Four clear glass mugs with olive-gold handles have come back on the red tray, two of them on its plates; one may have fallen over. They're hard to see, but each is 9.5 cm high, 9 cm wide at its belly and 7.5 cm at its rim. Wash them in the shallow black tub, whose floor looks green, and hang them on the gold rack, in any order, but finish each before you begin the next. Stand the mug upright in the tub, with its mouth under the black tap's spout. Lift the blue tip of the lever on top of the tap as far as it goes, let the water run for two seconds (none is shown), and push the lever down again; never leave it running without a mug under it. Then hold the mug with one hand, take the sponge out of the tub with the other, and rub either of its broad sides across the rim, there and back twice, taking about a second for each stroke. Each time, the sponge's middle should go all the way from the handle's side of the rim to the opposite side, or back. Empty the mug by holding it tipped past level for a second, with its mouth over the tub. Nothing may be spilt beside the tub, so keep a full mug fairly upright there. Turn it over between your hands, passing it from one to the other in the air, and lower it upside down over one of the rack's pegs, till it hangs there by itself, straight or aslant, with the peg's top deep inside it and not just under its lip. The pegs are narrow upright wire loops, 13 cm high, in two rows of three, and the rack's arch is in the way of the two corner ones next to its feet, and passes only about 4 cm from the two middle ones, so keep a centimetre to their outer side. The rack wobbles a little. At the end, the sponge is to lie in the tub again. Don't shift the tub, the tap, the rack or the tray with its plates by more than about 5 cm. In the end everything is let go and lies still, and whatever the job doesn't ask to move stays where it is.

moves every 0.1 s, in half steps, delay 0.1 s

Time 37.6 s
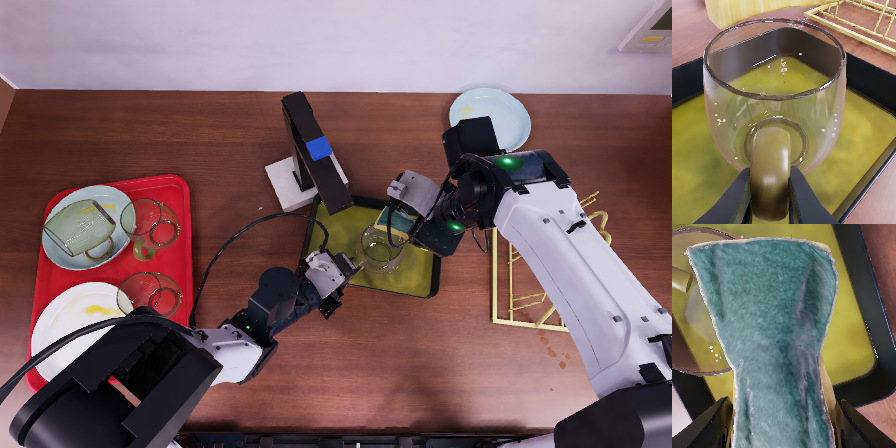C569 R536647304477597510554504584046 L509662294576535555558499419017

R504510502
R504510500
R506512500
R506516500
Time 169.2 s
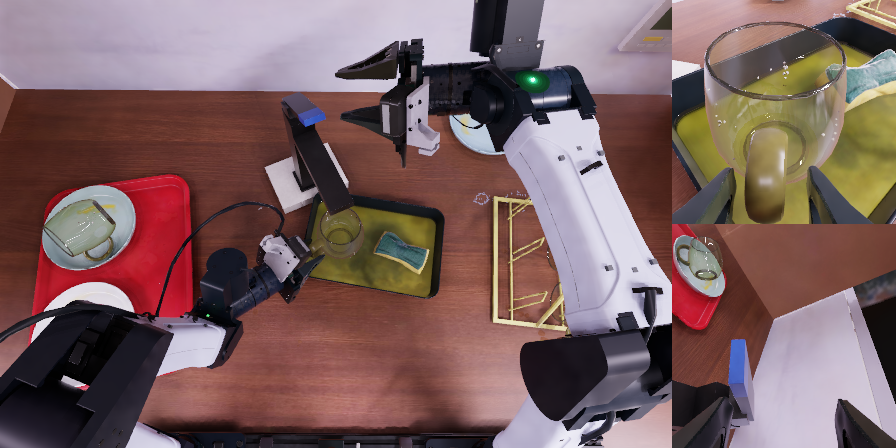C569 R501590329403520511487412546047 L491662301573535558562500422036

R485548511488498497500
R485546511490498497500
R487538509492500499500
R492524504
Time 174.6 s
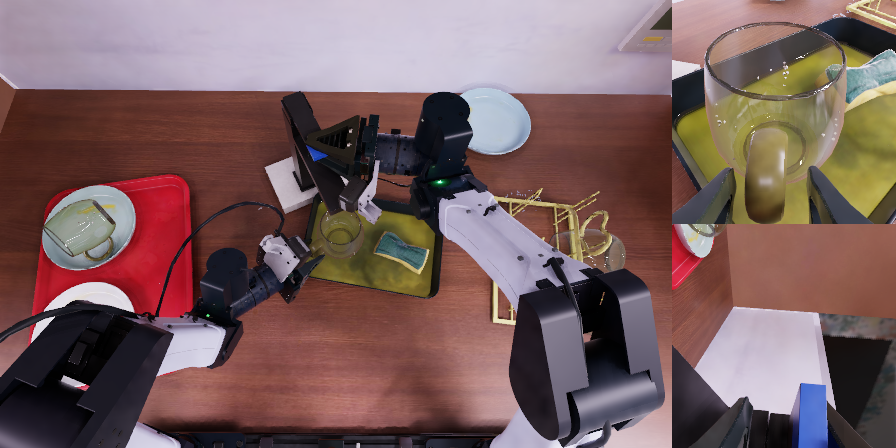C569 R490614327401505516494400493029 L491662301573535558562500422036

R511542485490494497500
R511542485490494497500
R511542485490494497500
R511542485490494497500
R511542485490494497500
R511542485490494497500
R511542485490494497500
R511542485490492497500
R511542485490492497500
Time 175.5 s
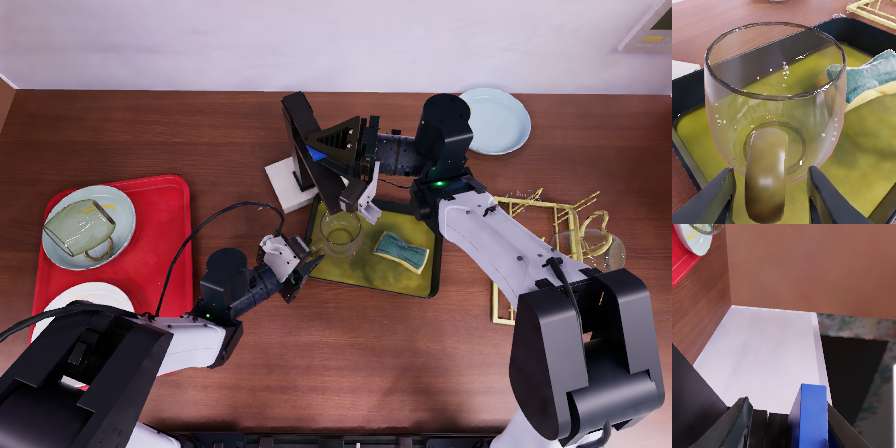C569 R490614327401505516494400492029 L491662301573535558562500422036

R511542485490492497500
R511542485490494497500
R511542485490494497500
R511542485490492497500
R511542485490492497500
R511528485490492497500
R511516485490492497500
R513506485490492497500
R513496485492494497500
R517494487494494496500
R523492487494494496500
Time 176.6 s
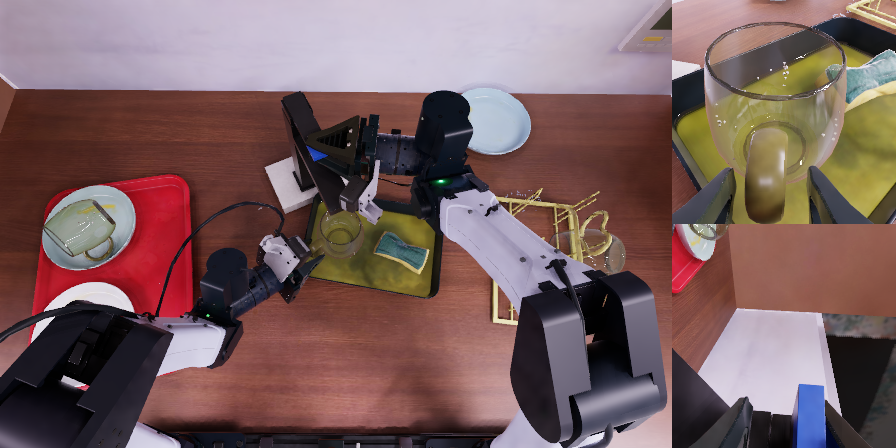C569 R490614326401507516493400497029 L491662301573535558562500422036

R531490486498494498500
R539490485502494500500
R547490487
R555488488500498498500
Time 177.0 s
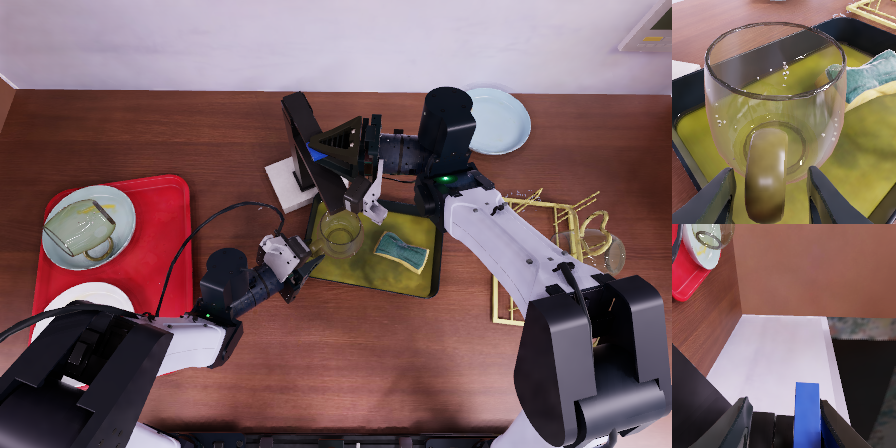C569 R491614325401508513492400500029 L491662301573535558562500422036

R559486488
R561482490502502498500
R569486490498506496500
R575486485494508494500
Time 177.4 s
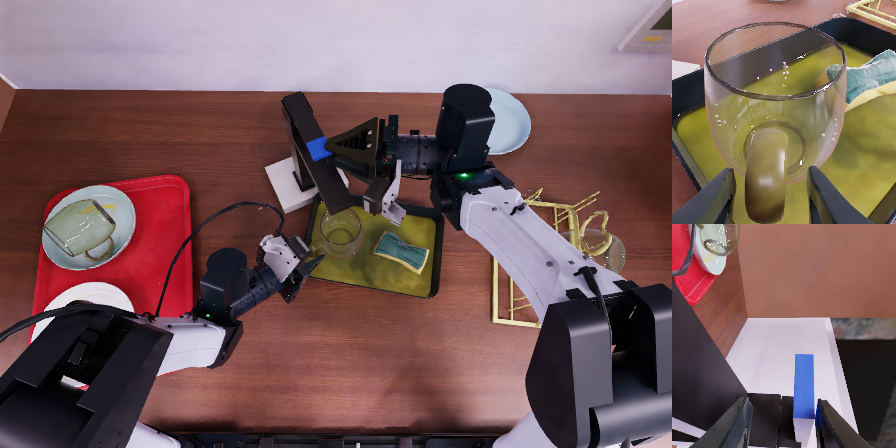C569 R498614324401510511491401505029 L491662301573535558562500422036

R573494483488516493500
R561500482487520491500
R545496475487524489500
R539494478485528487500
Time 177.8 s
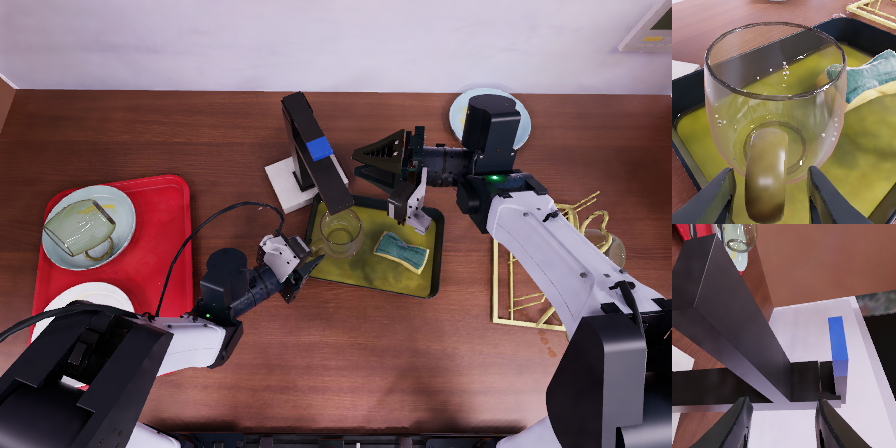C569 R507619322403517517487404523029 L491662301573535558562500422036

R541498481481532485540
R541506485475534486540
R541510485473536486531
R543512485471536486513
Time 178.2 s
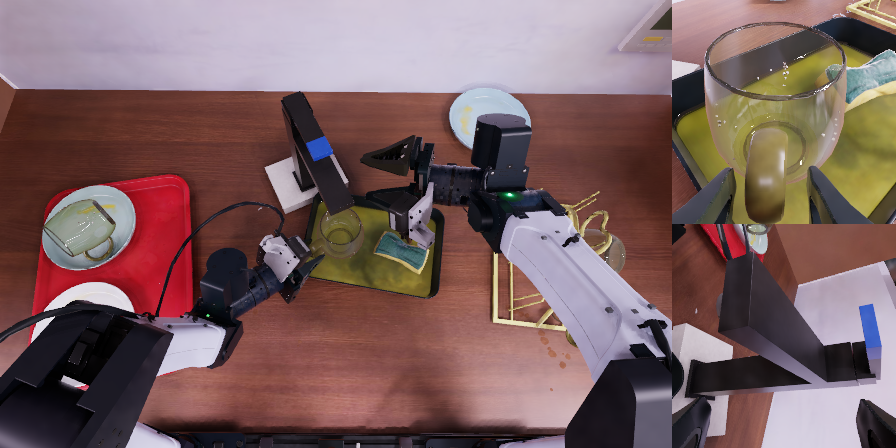C569 R511624317408528526484409539071 L491662301573535558562500422036

R543512485469536486506
R545512487469536486500
R545512485469536486500
R545514485469536486500
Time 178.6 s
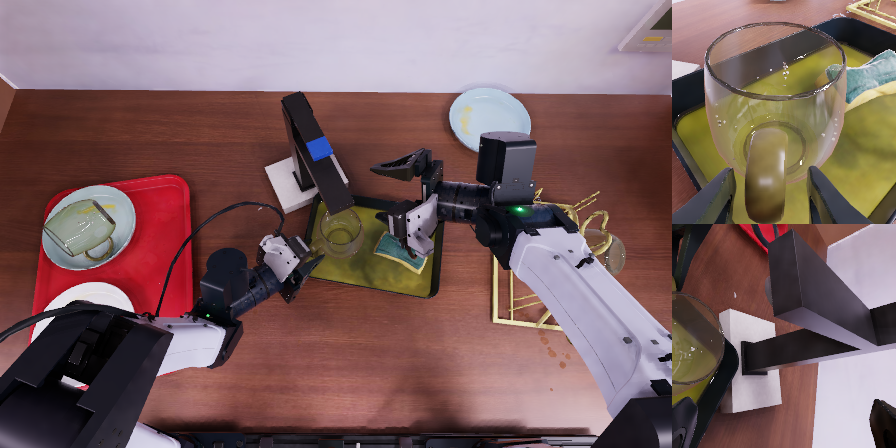C569 R516630314415541533485421560080 L491662301573535558562500422036

R543514485471536486500
R543514485471538486500
R545514483469538486500
R545514481467536486500
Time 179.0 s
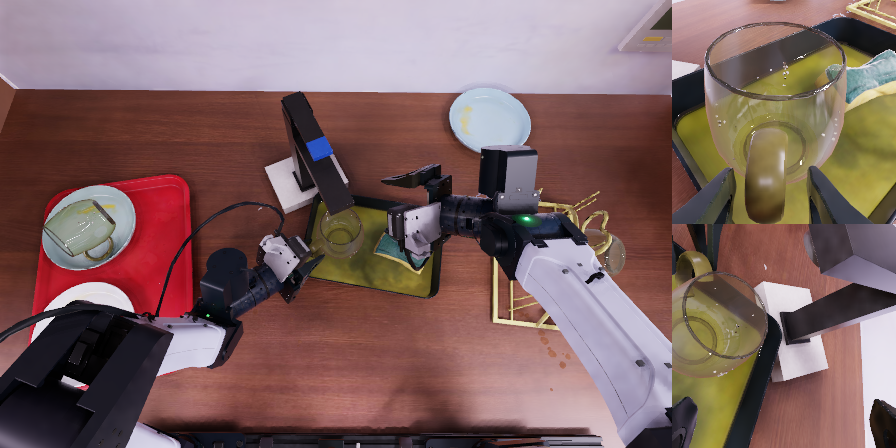C569 R521636311425555536490436576080 L491662301573535558562500422036

R543514481469536486500
R541514483471536486500
R541512483471536486500
R541514481469536488500
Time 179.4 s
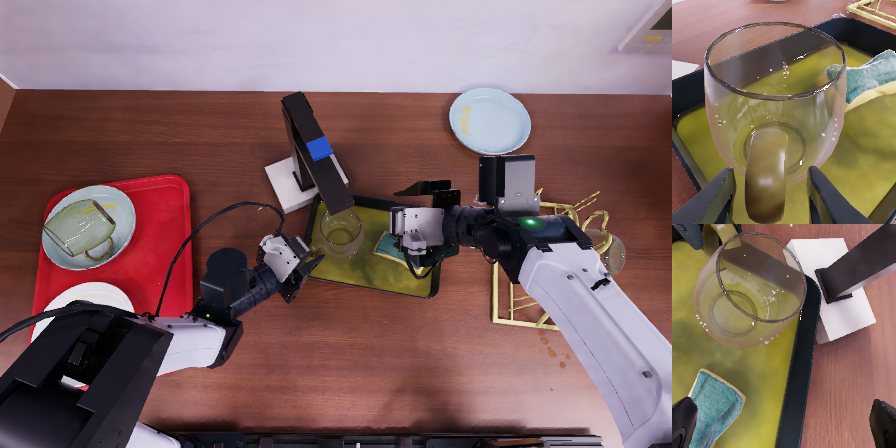C569 R525641308435567535498452588080 L491662301573535558562500422036

R539512484471536488500
R537512486471536486500
R537512486469534486500
R539512489471534486500
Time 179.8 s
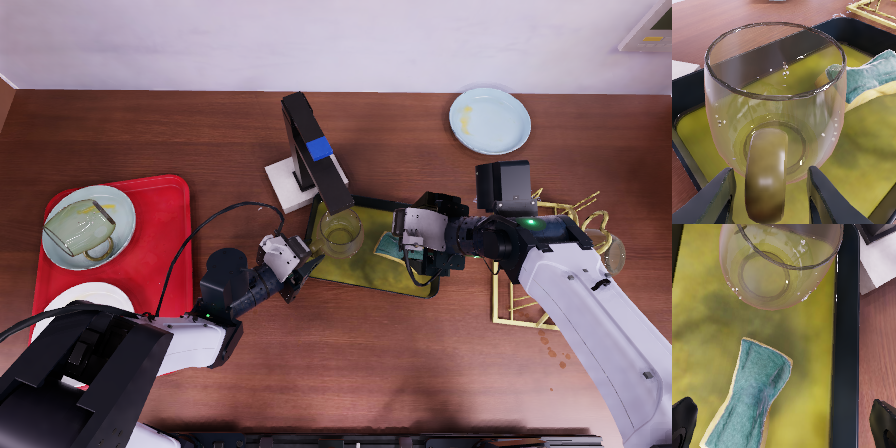C569 R531648302448580528513475596080 L491662301573535558562500422036

R536510498473534488500
R532512500475530488500
R528506502481526491500
R524500504486522493500
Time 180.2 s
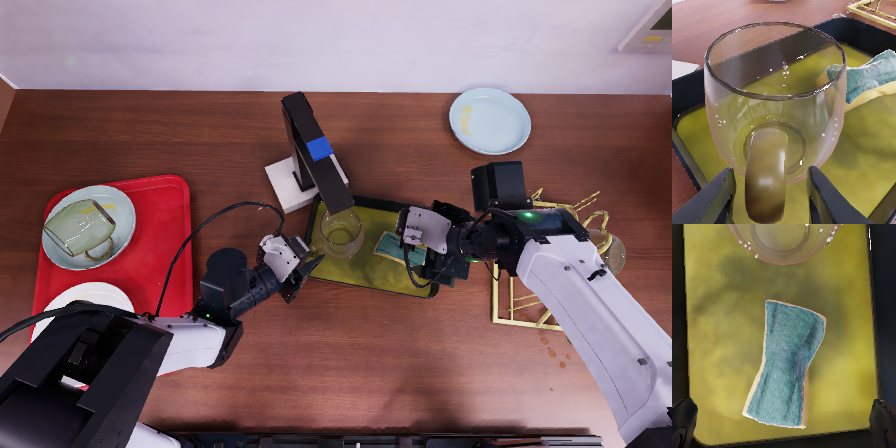C569 R536653299457588520526491596080 L491662301573535558562500422036

R520496505490518493500
R516496505490516495500
R516496505492514495500
R512492507494512496500
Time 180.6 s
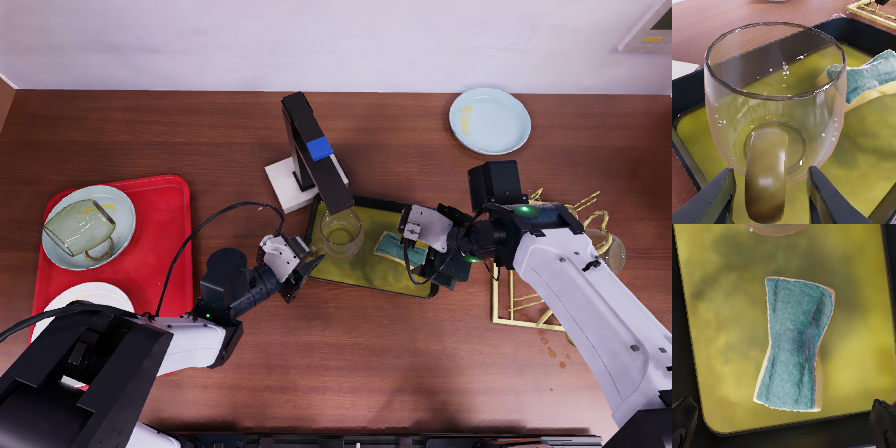C569 R538656297462591515534498594080 L491662301573535558562500422036

R512492507494510496500
R512492507494510496500
R510490507498508498500
R509486509
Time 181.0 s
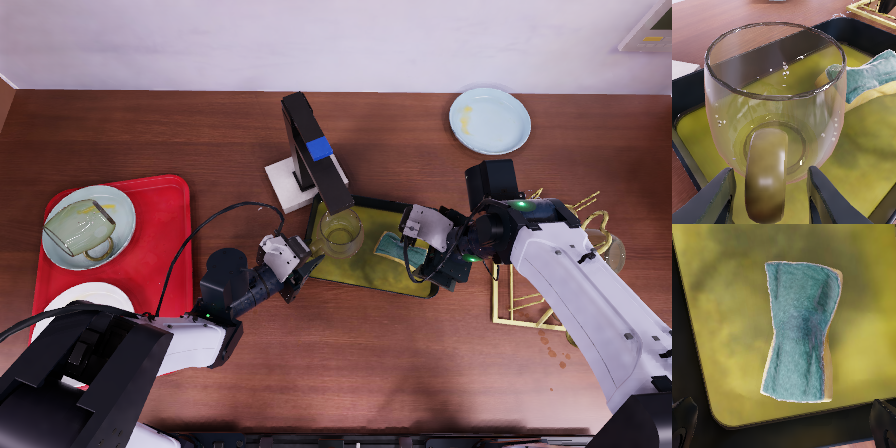C569 R539657297465593511538503592080 L491662301573535558562500422036

R507484510
R507484510
R507484510
R507484510
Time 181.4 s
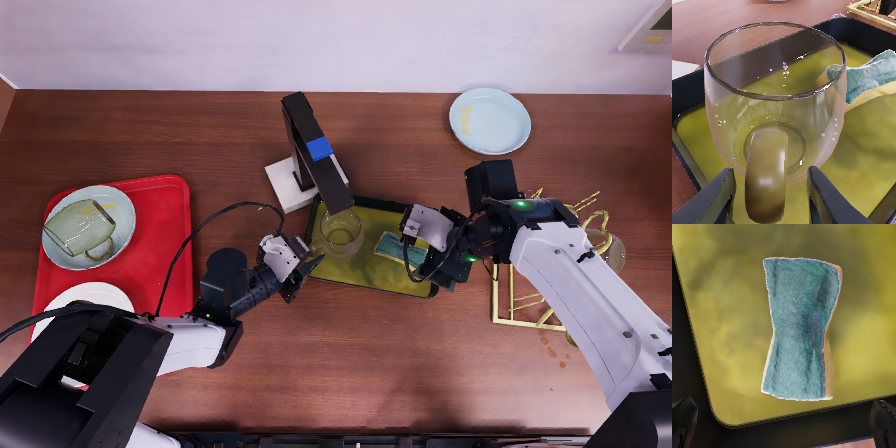C569 R539658297466593511540504592080 L491662301573535558562500422036

R507484510
R504488508
R502492504
R500494502
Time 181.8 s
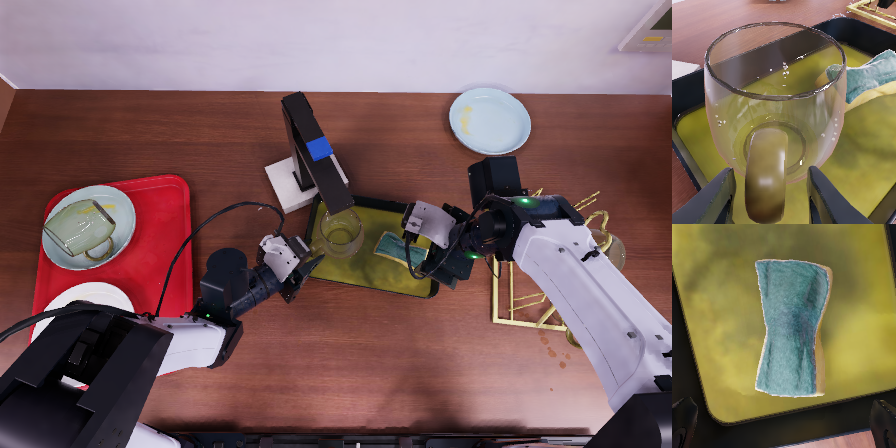C569 R540656298466593512540503591080 L491662301573535558562500422036

R500494502
R500496500
R500496500
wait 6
R494518504500500496500 L500500500500500500464
R489540511498502494500 L500500500500500500464
R490540507498502494500 L500500500500500500485
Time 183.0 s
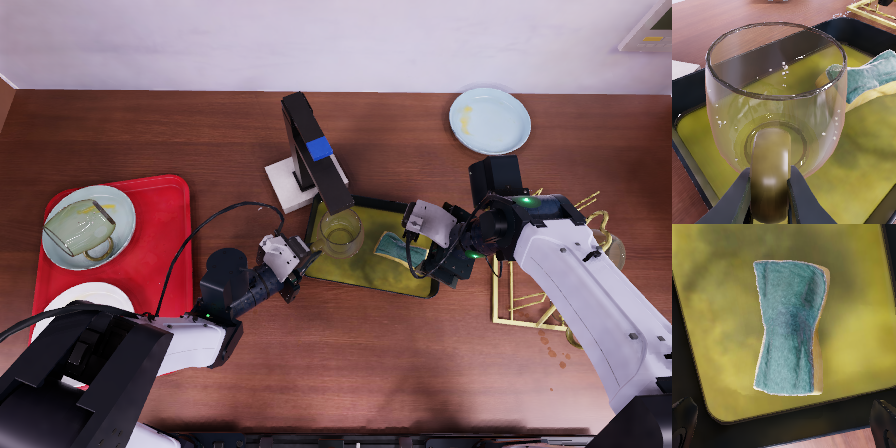C569 R540656299466593514541501591080 L491662301573535558562500422016

R486558499492502495500 L500500500500500500484
R484568493488502495500 L500500500500500500484
R481574489486502495500
R483570485486502497500
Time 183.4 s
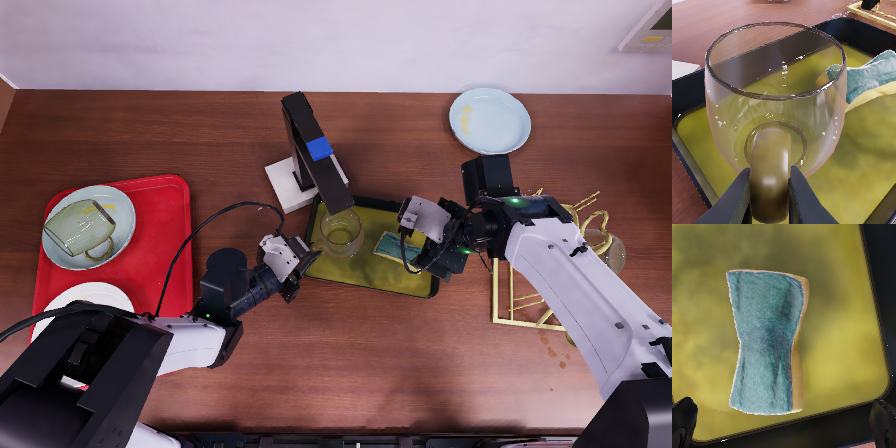C569 R539658302468593517541497591080 L491662301573535558562500422017

R485562487488502497500
R489552485488502497500
R489550483488500497500
R489550485490500499500
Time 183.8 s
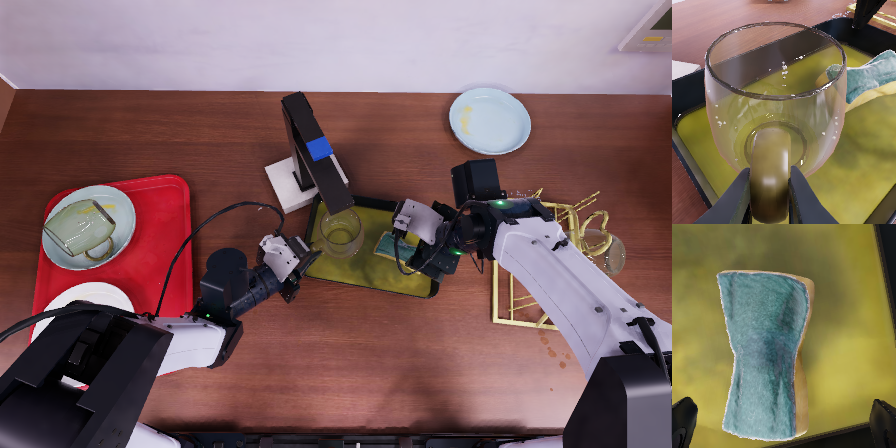C569 R538663302469594516542498591080 L491662301573535558562500422017

R487552485490500499500
R487554481488500499500
R487554481488500497500
R489548481488500497500
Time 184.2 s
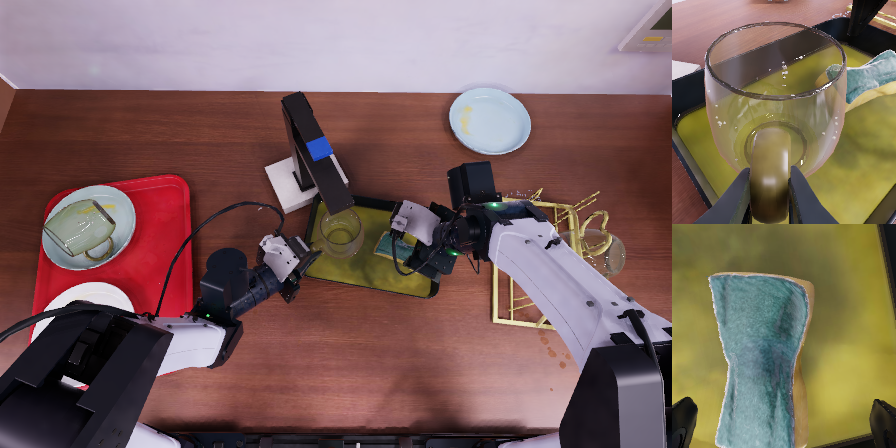C569 R537666303469593517542498591080 L491662301573535558562500422017

R491542481488500499500
R493538480490500499500
R493536482490500499500
R493536480490500499500
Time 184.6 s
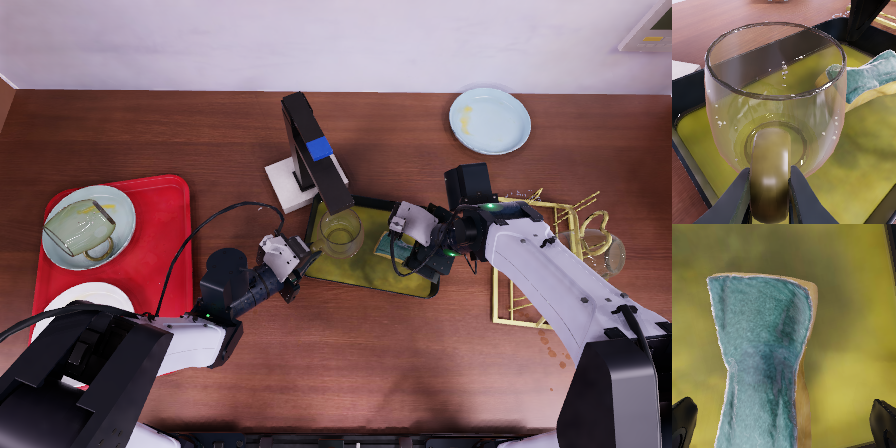C569 R537667303469594516542498591080 L491662301573535558562500422017

R493536482490500499500
R493530484490500499500
R495518490
R498506496
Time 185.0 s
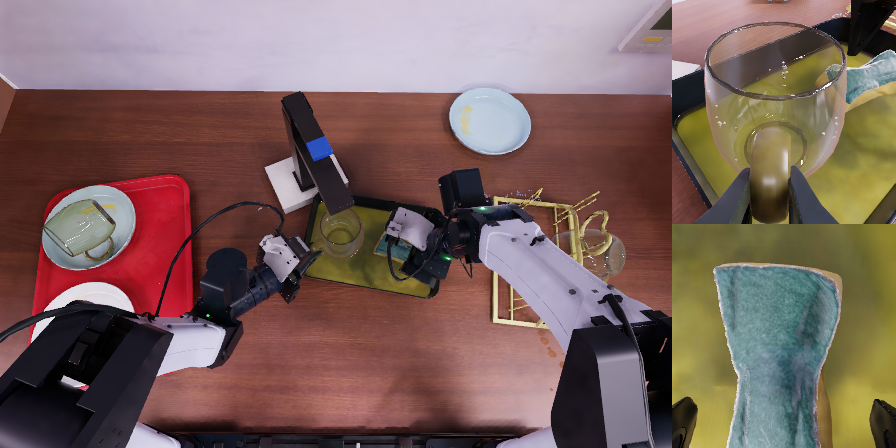C569 R536671301469594512542502591080 L491662301573535558562500422017

hold
hold
hold
R500500500500500500460
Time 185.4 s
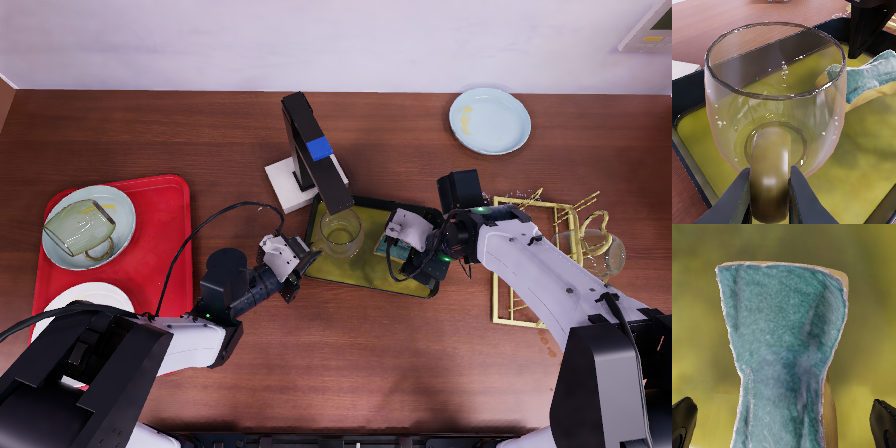C569 R536671301470595512543502590080 L491662301573535558562500422017

R500500500500500500460
R500500500500500500460
R500500500500500500460
R500500500500500500460
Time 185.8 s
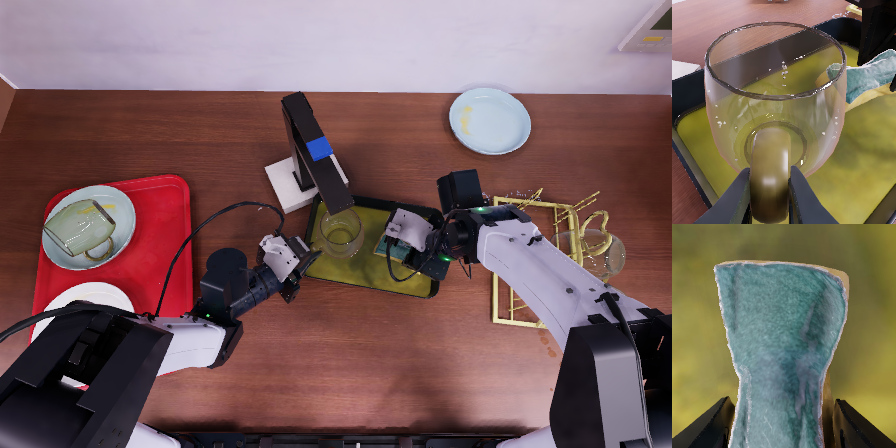C569 R536671301470595512543502590045 L491662301573535558562500422017

R500500500500500500460
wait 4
R500484500
R500468500
R500438504
R501408512
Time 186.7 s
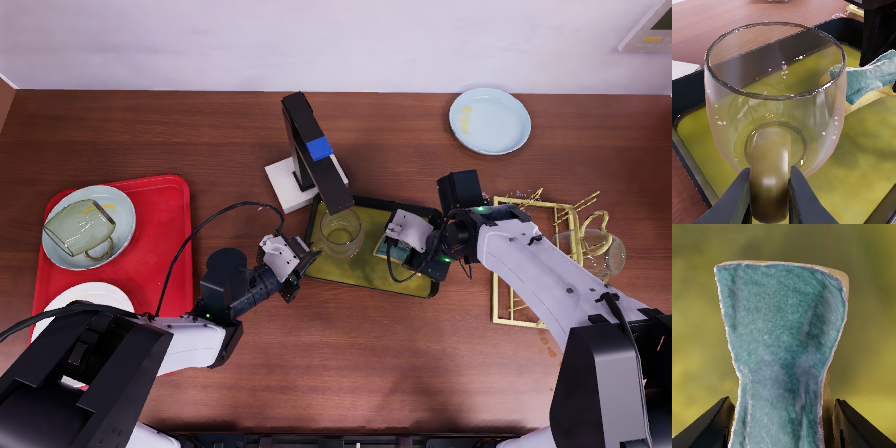C569 R536671299470595509543505590045 L491662301573535558562500422017

R500388526512502501490
R497374540518504503490
R499374542518506503490
R499376540514508503490
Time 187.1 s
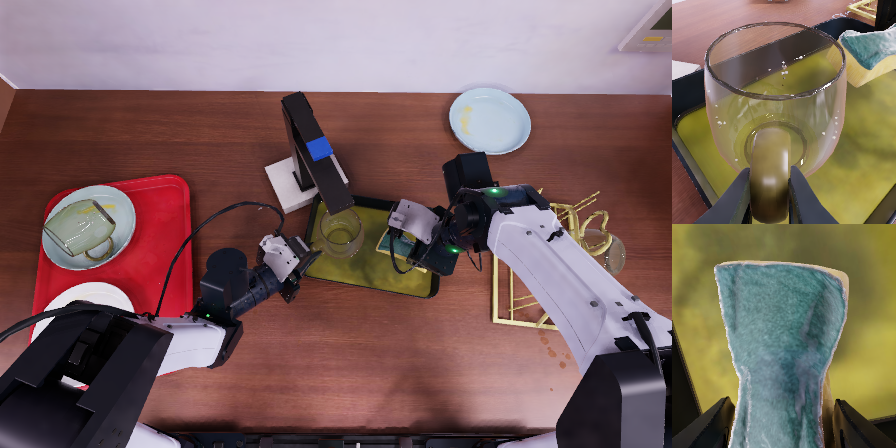C569 R536659300470595507543507590045 L491662301573535558562500422017

R500398532514508503490
R500400538514508501490 L500496502500502500490
R504396538510510501490 L500492502500506500490
R505402542512510501490 L500490504500506498490
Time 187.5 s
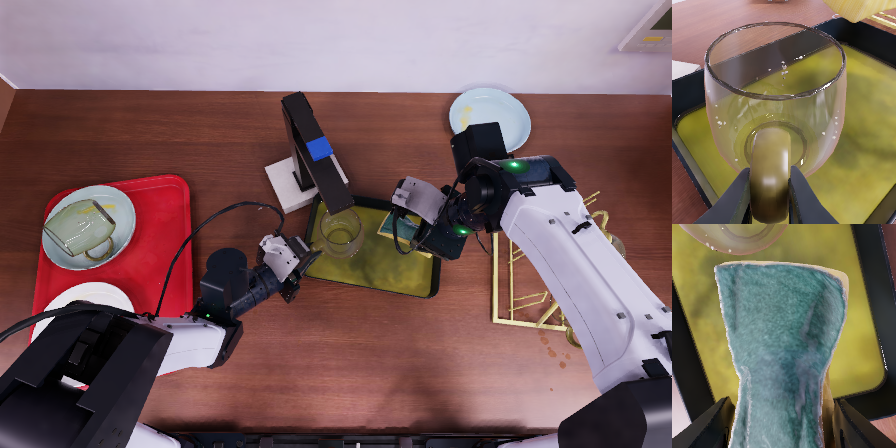C569 R536646303471595509546506588045 L491661301573535558562500422017

R505428540510508501490 L522486499502508498490
R508456528504506500490 L548482493502508498490
R509472521 L571480489
R509478515 L589480484502502498490
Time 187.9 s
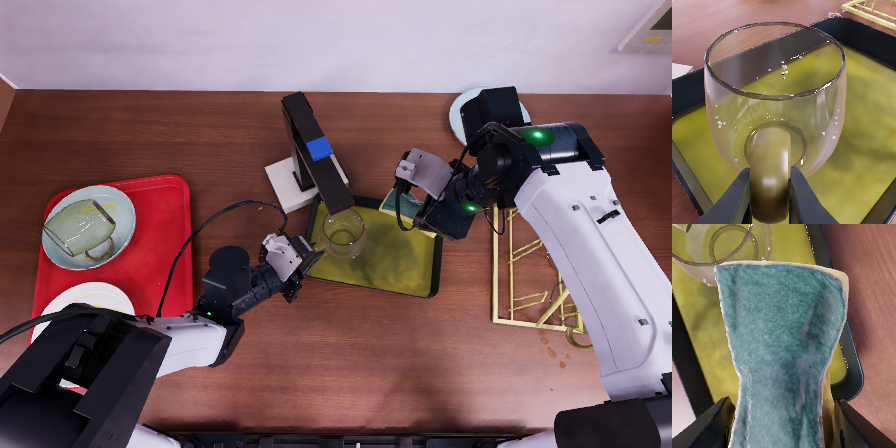C569 R535636308471595513549503587045 L494661300575536556560500420017

R507480510 L580480491502496496490
R506492508 L568484502504490496490
R506498508 L559486512504488496490
R506502506 L553488515504488496490
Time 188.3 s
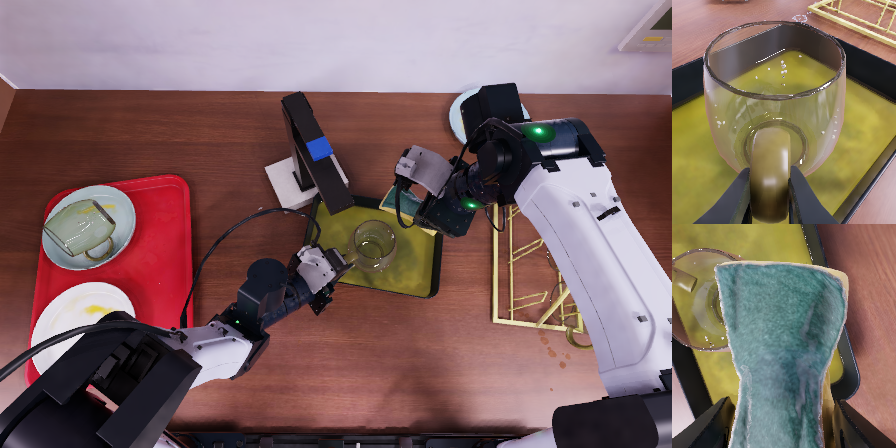C569 R535636309471595513549503587045 L507661295576537553557500418017

R506514504 L535492518504490496490
R506524502 L519494519504490496490
R508524499 L511496519504492496490
R508518499 L513498517504494496490
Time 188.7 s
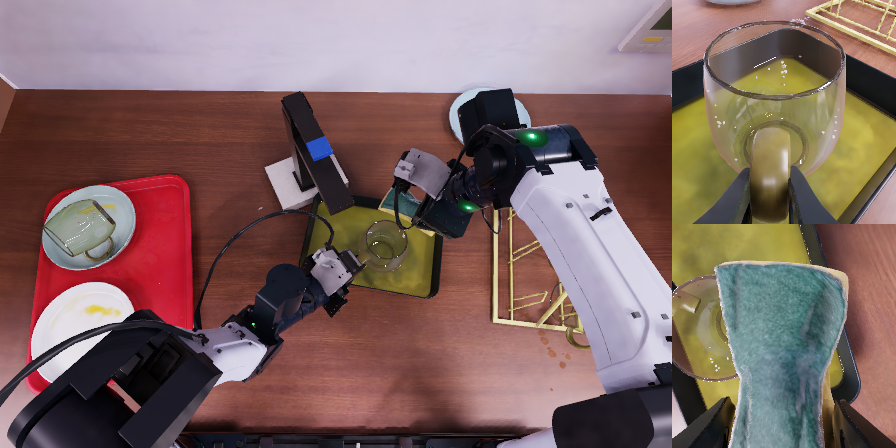C569 R535639309471595514549502587045 L511661295575536555559500419017

R508514501 L513498515502496496490
R508514501 L511498513
R506514502 L511496511
R506514500 L511496511
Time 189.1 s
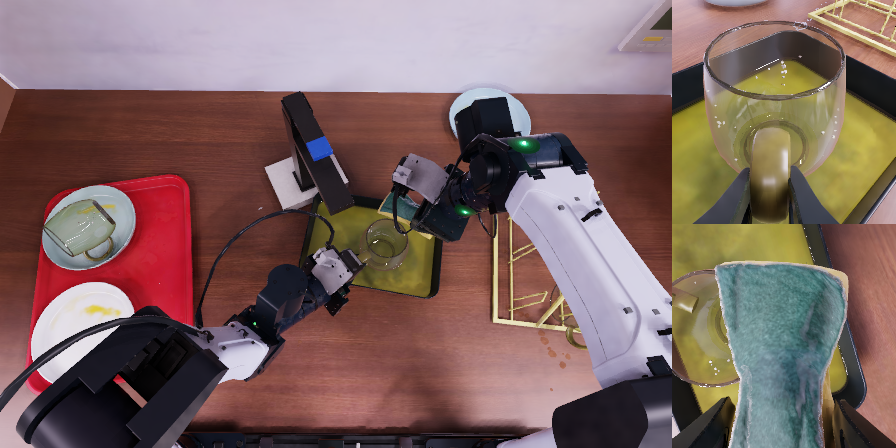C569 R535642309471595514549502587045 L511662295575535556560500420017

R506510500 L511496511
R508504501 L511496511
R508498501 L508496507
R506496504 L504496506
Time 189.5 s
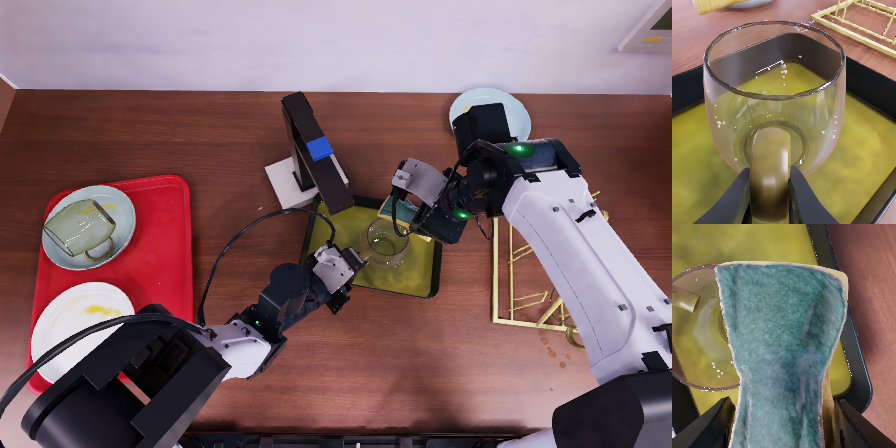C569 R535644309471595514549503587045 L512662296574535557561500421017

R506496504 L502498504
R506496504 L502498502
R506496504
R506496504
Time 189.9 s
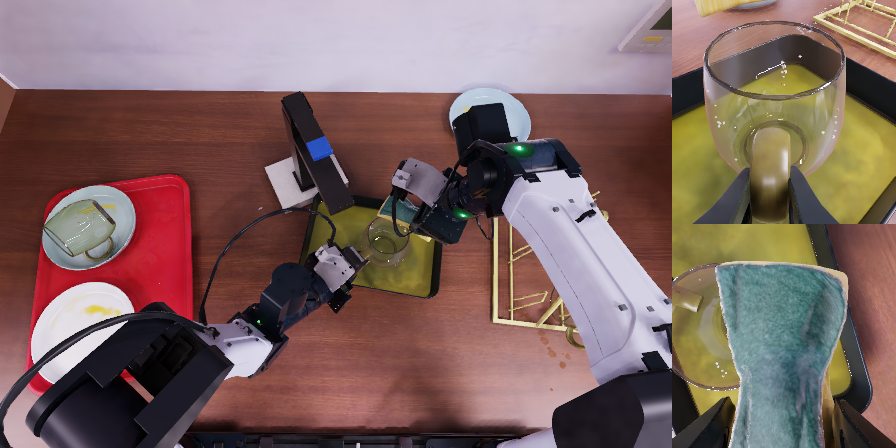C569 R535644309471595514549503587045 L512662297574535557561500421017

R506496504
R504496502
hold
hold
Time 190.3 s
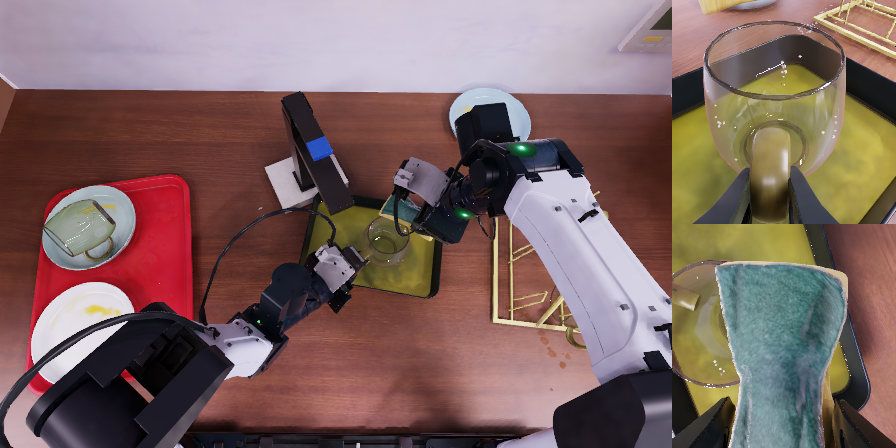C569 R536644309471595514550503587045 L512662297574535557561500421017

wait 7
R504496504
R508496507500496500490
R509496509
R504504508
R500516504498494500490
R498516500498494500490
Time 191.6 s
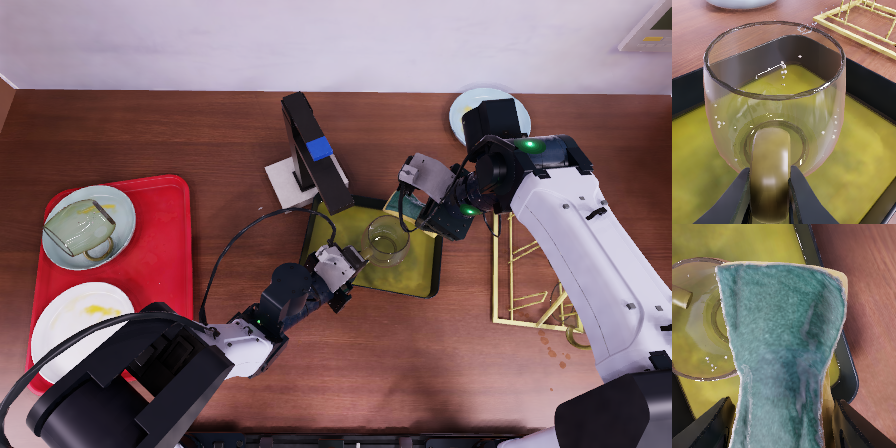C569 R538643310471595515550501587045 L512662297574535557561500421017

R498522500
R498524500
R500528496496496500490
R499534490494496500490
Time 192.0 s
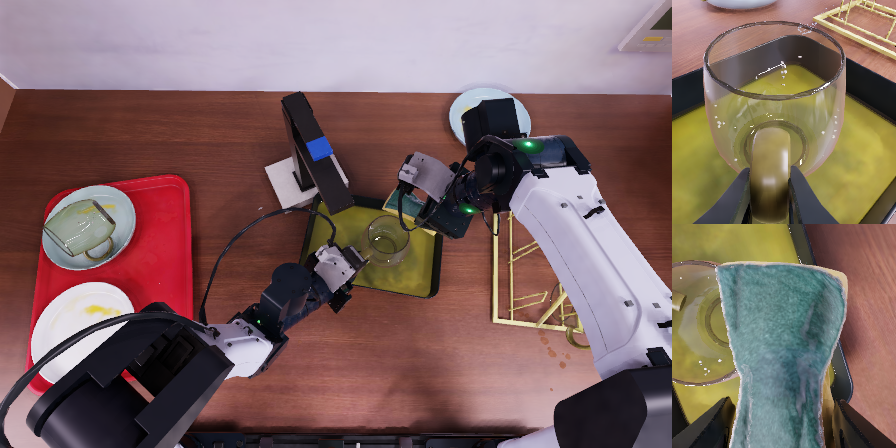C569 R538644312471594516549500587045 L512662297574535557561500421017

R499536490494496500490
R497534490492496501490
R497534490494496500490
R497536492494496500490
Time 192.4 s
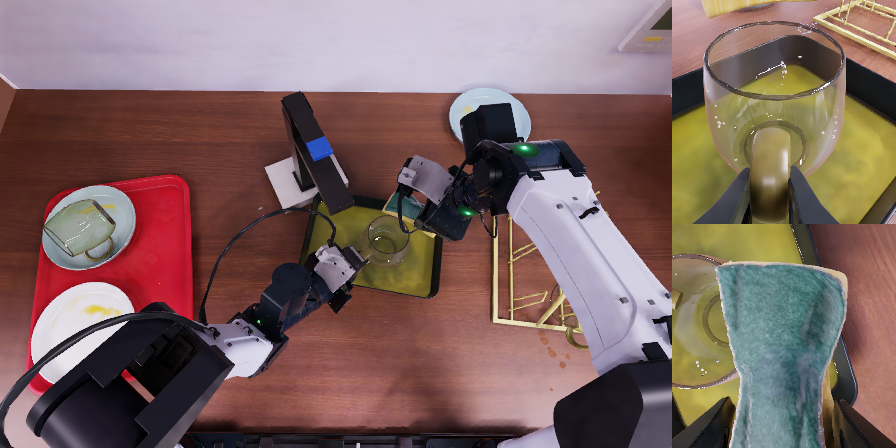C569 R538646311471594516550500587045 L512662297574535557561500421017

R497534490494496500490
R497534490494496500490
R497536490494496500490
R499534490494496500490
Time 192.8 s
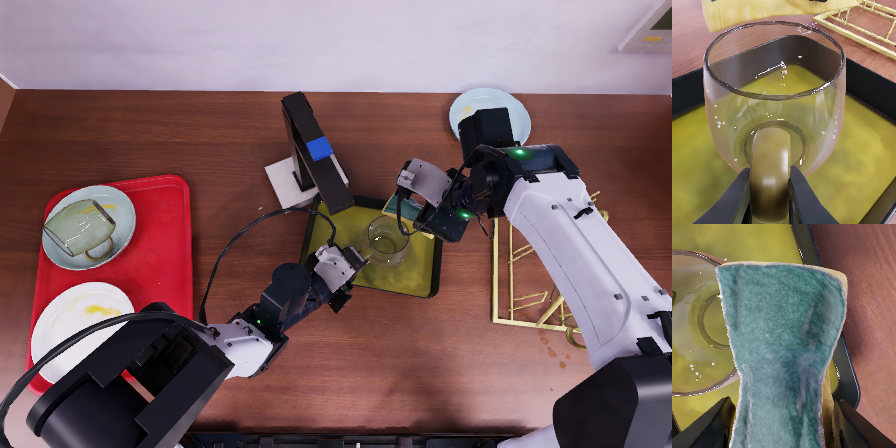C569 R538648312471594516550500587045 L512662297574535557561500421017

R500500500500500500490
R500500500
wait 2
R494506492496498500490
R487510483492494499490
R472510466494496498490
R459510452494496500490
R441512430494496500490
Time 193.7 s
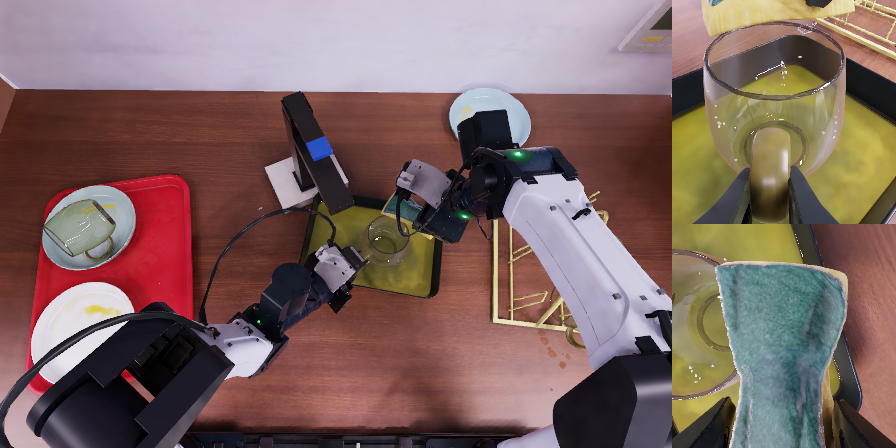C569 R537649311471594517550500587045 L512662297574535558561500421017

R428512414492496501490
R435512420492496499490
R439512424492500499490
R441512426494502496490
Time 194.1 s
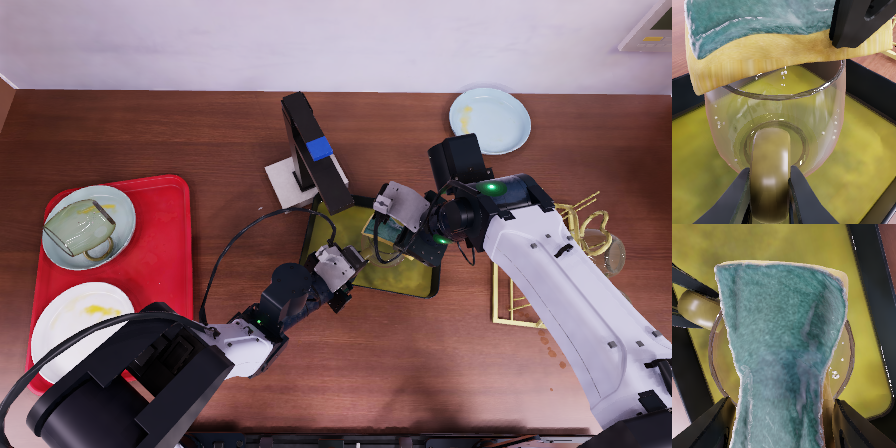C569 R528649301470594516548501588045 L512662297574535558561500421017

R456512437494502498490
R473512454494502498490
R488512471
R495510478
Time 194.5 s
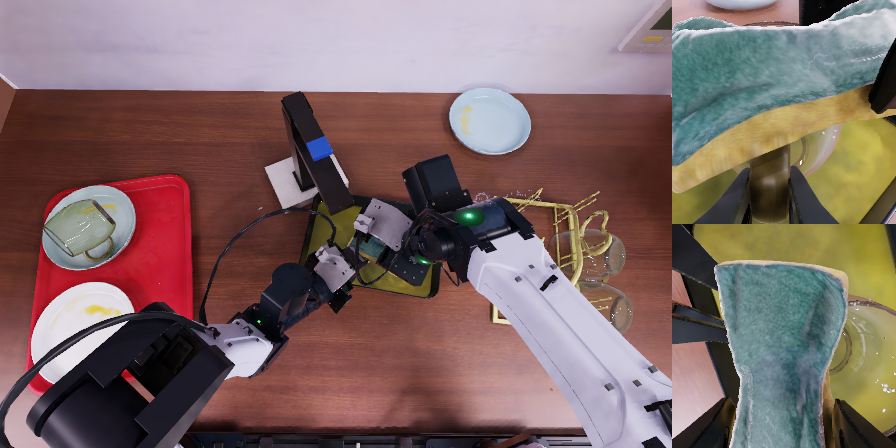C569 R521649295470594515548501588045 L512662297574535558561500421017

R497510482
R518510505
R538514526
R534516528
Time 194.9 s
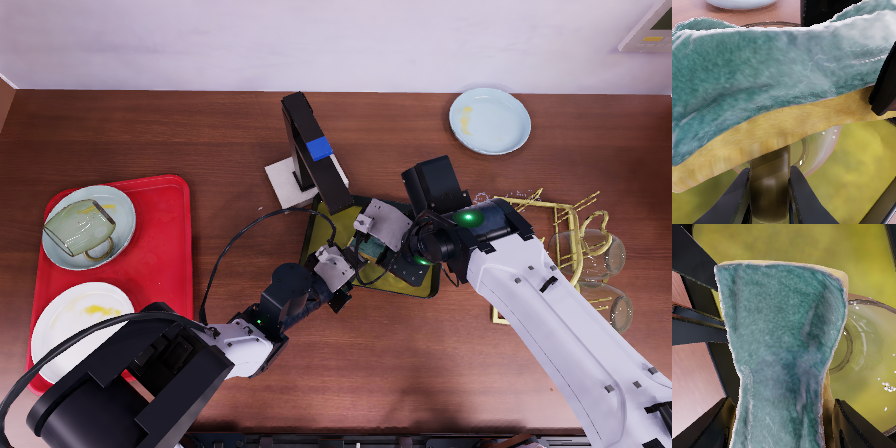C569 R522649295470594515549501587045 L512662297574535558561500421017

R543516539
R549516547498494496490
R555516551498494494490
R559516552498494494490
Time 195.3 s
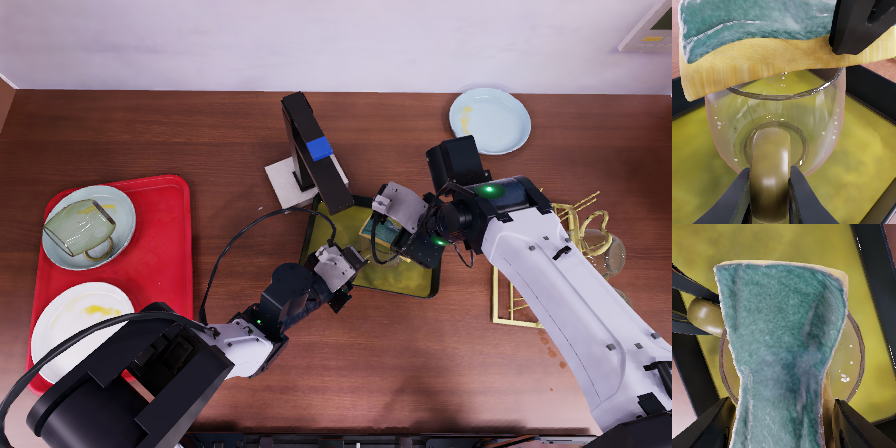C569 R528649303468594515550503587045 L513661297574535558561500421017

R562516554498494494490
R547516539498494494490
R527516522498492496490
R514516507498492496490
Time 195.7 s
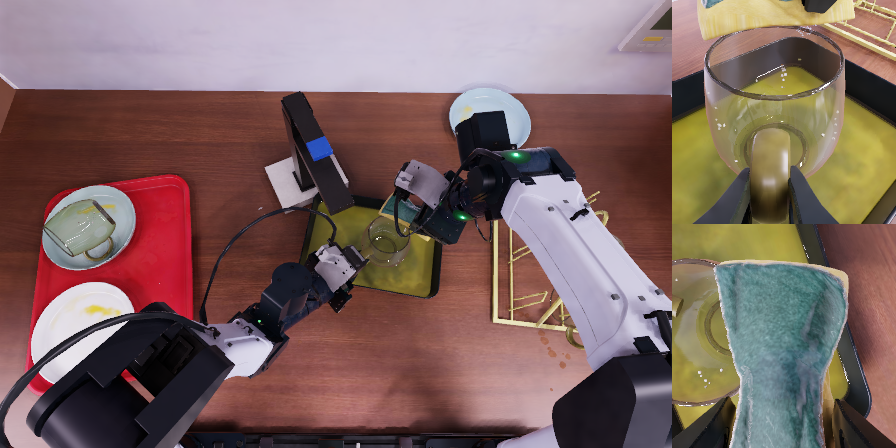C569 R537649311469594515550502586045 L513661297574534558561500421017

R506516502498494496490
R502514496496496496490
R480514473496496496490
R459518452496496496490
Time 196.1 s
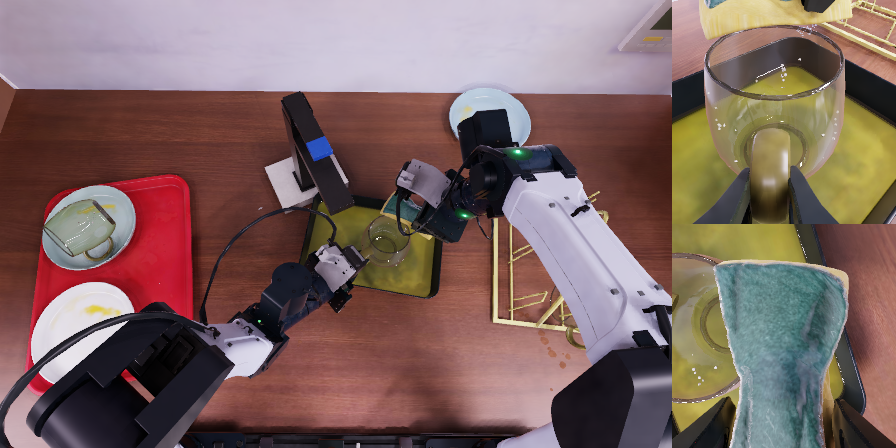C569 R537649311469594515549502587045 L513661297574534558561500421017

R463518452496498496490
R446516433492496497490
R433522420490496499490
R435522418488498501490
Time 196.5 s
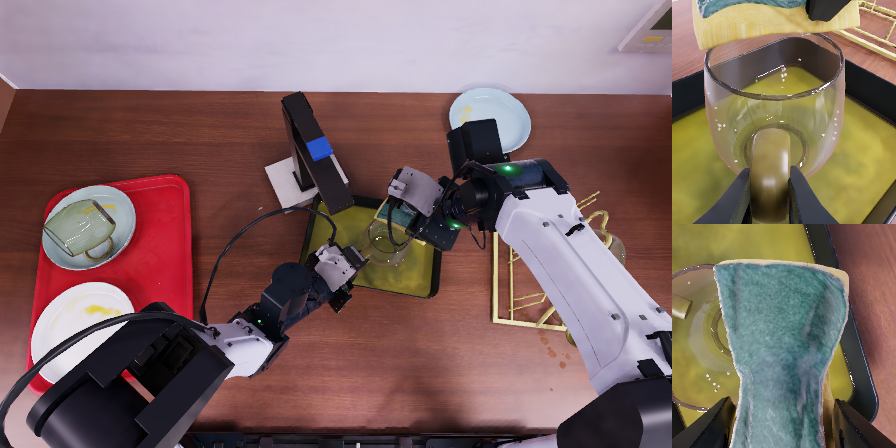C569 R533649308471594519549498587045 L513661297574534558561500421017

R436520414488500501490
R439518416488500499490
R451518427488500499490
R466520444488500499490
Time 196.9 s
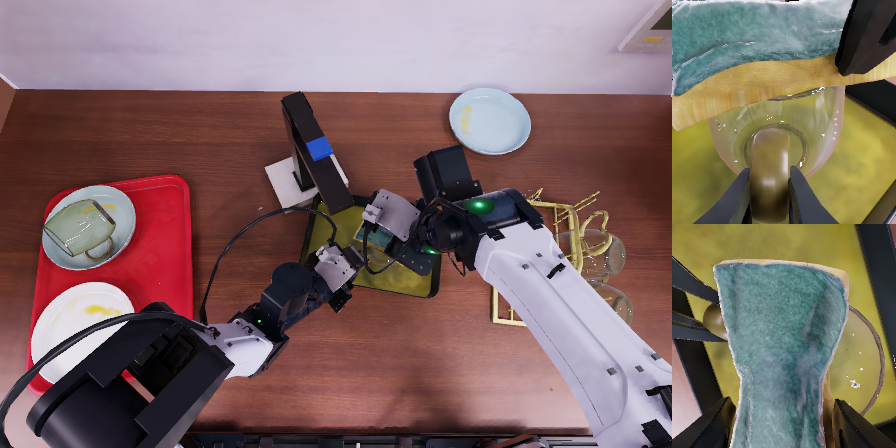C569 R523648298471594518548498588045 L513661297574534558561500421017

R484520461490502499490
R492518470492500499490
R496518476492498499490
R516516499492498499490
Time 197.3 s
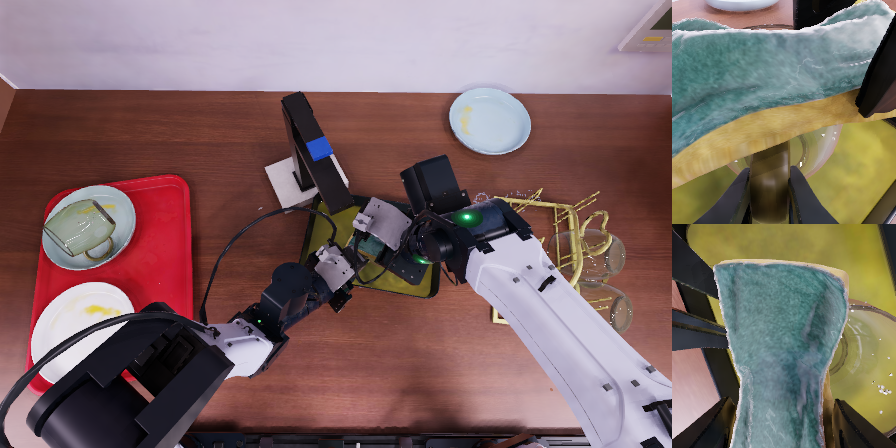C569 R521649296471594517549500587045 L513661297574534558561500421017

R537516520492498499490
R533516522494496498490
R546516537498496496490
R551518541498494494490
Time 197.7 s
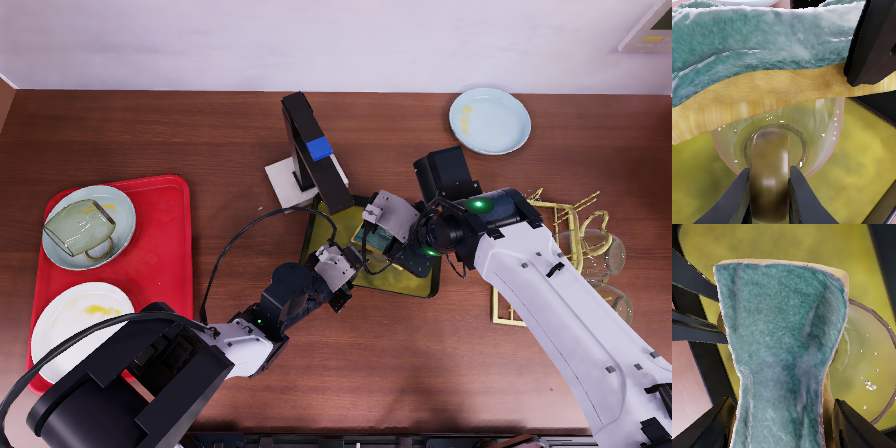C569 R524648298468594515550503587045 L513661297574534558561500421017

R553516545498494494490
R542518531497494492490
R534518524498494494490
R531518520496494494490
